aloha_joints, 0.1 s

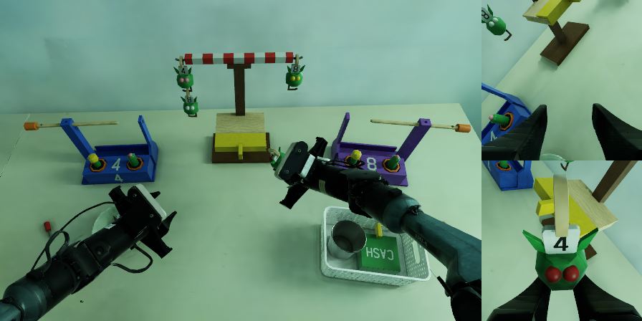R joints 18 99 -55 -84 -20 44, 411 -98 163, 62 55 -57, 78 -52 35, 24. L joints -16 76 -26 44 -13 -7, 316 167 152, 73 -38 -57, -65 -63 -42, 50. Camera 16 -12 766, 56 1 -83, 0 -100 -2
[-0.283, 1.328, -0.459, 0.775, -0.227, -0.126, 0.50, 0.316, 1.726, -0.953, -1.466, -0.351, 0.776, 0.24]

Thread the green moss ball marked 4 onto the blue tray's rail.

[-0.285, 1.377, -0.518, 0.991, -0.387, -0.178, 0.50, 0.308, 1.775, -0.967, -1.441, -0.505, 0.575, 0.13]
